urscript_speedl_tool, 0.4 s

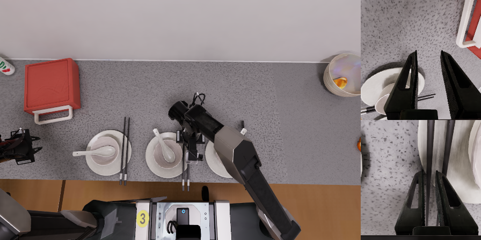R 37 807 140, -8 98 -18, -100 -8 2, 13. L -492 702 121, -6 95 31, -18 -32 93, 29. Camera 843, 0 96 28, 100 -1 0

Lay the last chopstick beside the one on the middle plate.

speedl(in_tool([0.025, -0.008, -0.122, -0.13, -0.14, 0.01]), a=5) # right
rq_move(224) # right
speedl(in_tool([0.000, 0.000, 0.000, 0.00, 0.00, 0.00]), a=5) # left
rq_move(174) # left
